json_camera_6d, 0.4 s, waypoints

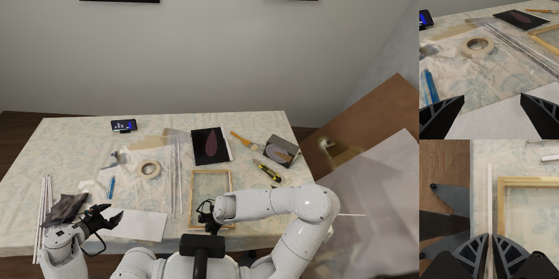R -7 414 981, -35 61 71, -1 -76 65, 4. L -427 316 954, 35 -19 92, 90 33 -27, 80. Camera 1056, 0 -65 -76
{"right": {"position": [-0.007, 0.414, 0.981], "rotation": [-0.937, -0.218, -0.274, -0.012, -0.761, 0.649], "gripper": 0.004}, "left": {"position": [-0.427, 0.316, 0.954], "rotation": [0.251, -0.925, -0.287, 0.904, 0.329, -0.271], "gripper": 0.080}}

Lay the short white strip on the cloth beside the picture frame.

{"right": {"position": [-0.012, 0.424, 0.981], "rotation": [-0.937, -0.215, -0.275, -0.016, -0.760, 0.650], "gripper": 0.000}, "left": {"position": [-0.427, 0.316, 0.954], "rotation": [0.251, -0.925, -0.287, 0.904, 0.329, -0.271], "gripper": 0.080}}
